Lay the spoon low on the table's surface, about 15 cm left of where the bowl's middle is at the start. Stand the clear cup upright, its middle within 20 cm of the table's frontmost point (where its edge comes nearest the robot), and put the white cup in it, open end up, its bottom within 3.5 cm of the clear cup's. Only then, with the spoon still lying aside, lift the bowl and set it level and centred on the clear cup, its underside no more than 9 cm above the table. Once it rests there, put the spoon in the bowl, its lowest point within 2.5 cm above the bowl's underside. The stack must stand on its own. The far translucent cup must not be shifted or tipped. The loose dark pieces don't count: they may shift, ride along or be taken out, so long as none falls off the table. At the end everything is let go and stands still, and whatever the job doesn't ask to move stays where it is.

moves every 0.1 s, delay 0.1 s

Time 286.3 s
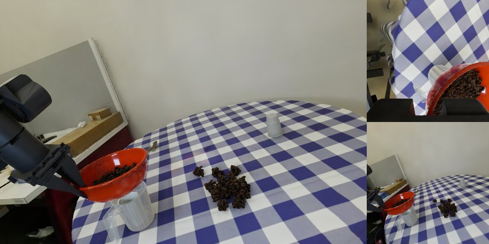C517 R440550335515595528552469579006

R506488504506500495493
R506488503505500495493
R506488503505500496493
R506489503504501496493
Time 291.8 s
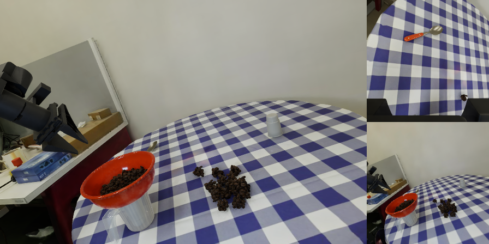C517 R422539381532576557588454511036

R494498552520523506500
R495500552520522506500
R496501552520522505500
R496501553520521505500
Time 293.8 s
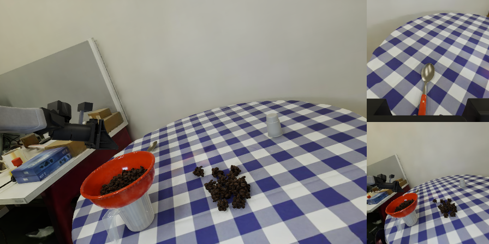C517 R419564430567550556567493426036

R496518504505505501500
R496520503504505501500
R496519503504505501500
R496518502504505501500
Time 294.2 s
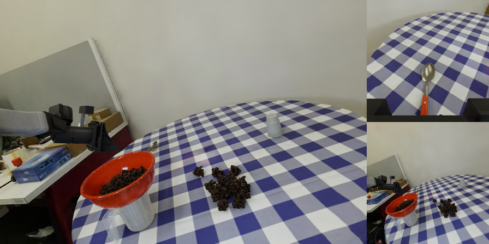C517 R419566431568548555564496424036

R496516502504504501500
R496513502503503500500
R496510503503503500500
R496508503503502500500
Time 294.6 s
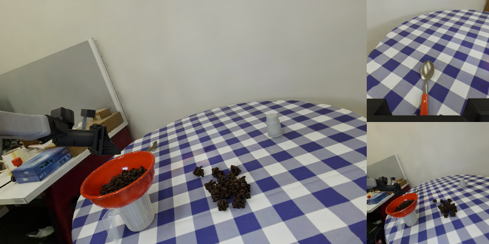C517 R420569431569548554563498422036

R496508503502502500500
R495507502
R495507502
R496506502
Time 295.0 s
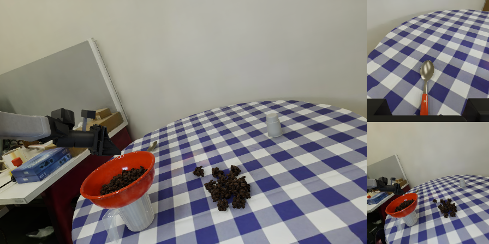C517 R419570431570548554562498422036

R497502502
R500498503
R501495503
R502494503
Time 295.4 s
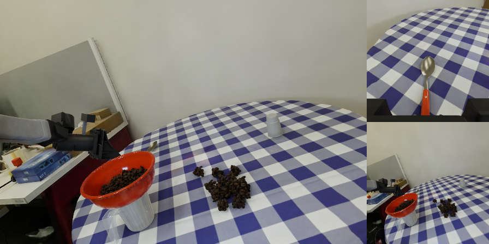C517 R418572431570548553562498421036

R501495502
R501496502
R501497501
R501497501
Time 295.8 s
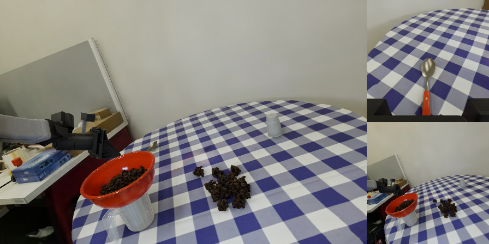C517 R418571431570547554561499421036

hold
hold
R500501499
R500502498
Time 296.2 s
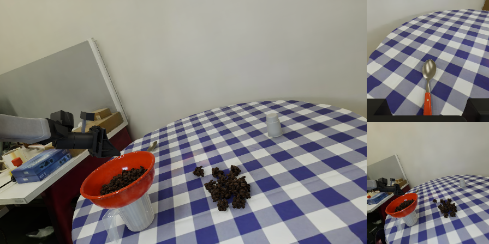C517 R418570432570546554561500421036

R502506500
R504511502500500499500
R505518504
R505523506
R505523505
R506518504
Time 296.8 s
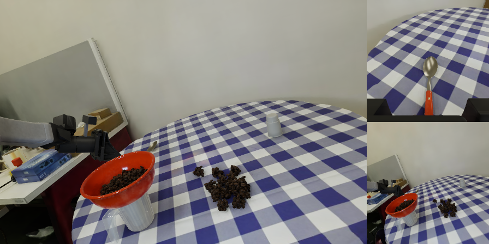C517 R418575433570546554561500421036

R506511505501499498500
R506506506
R505506505
R505507503
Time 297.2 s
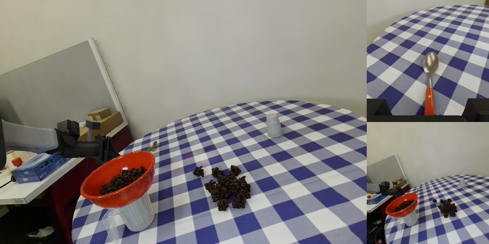C517 R419579434570546555561500421036

R505511501
R504513499
R504513499
R504510499
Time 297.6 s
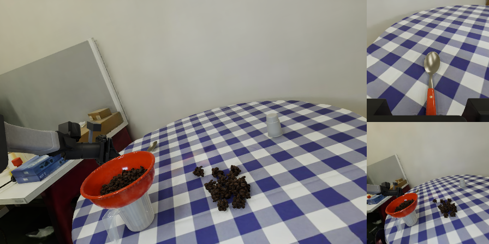C517 R419581435570545555562501421036

R504508499
R504506498
R504506498
R504506498
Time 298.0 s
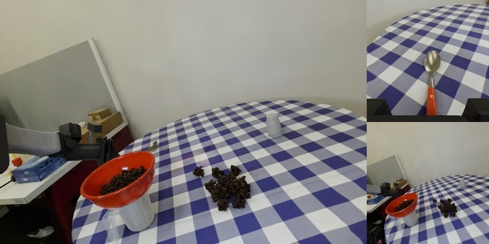C517 R419582435570545555562501421036

R504506498
R504506497
R502506497
R501506497
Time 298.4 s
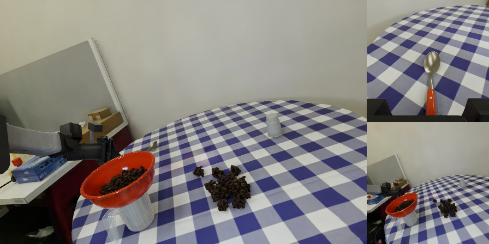C517 R420582435571544556562500421036

R499505498
R499504498
R499503499
hold
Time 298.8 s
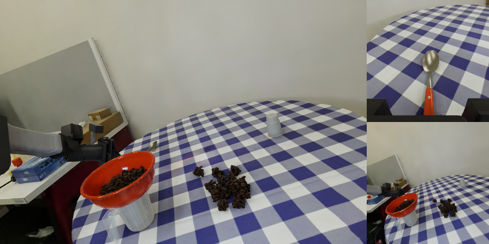C517 R420583434571545555562499421036

hold
hold
R499500500500500501493
R499500500500500501493
R499500500500500501487
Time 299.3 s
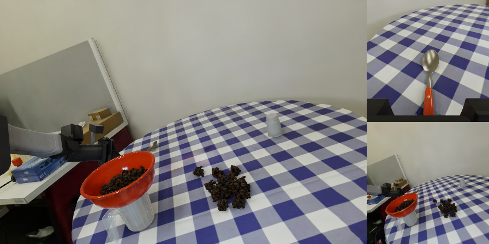C517 R420583434571545555562499421029

R499500500500500501487
R499500500500500500487
R499500500500500500490
R499500500500500500494
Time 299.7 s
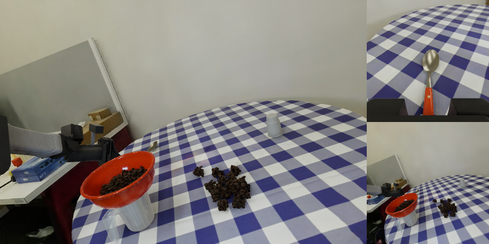C517 R420583434571545555562499421015

R499500500500500500494
R499494500500500500494
R499489500
R500478498
R500467496
R502455490499499501490
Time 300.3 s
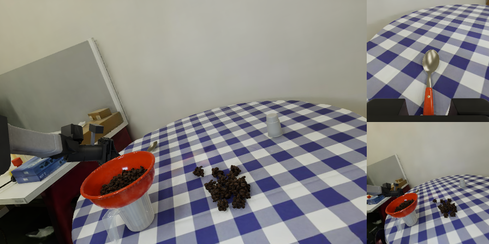C517 R420583434571545555562499421015

R502444485
R504434482501497502490
R506427482504497502490
R509426481505497502490
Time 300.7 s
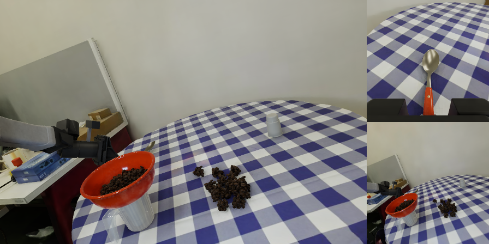C517 R420577428569550553563494423015

R510430480504496501490
R509436478503496501490
R507440476502495501490
R506442475501495501490
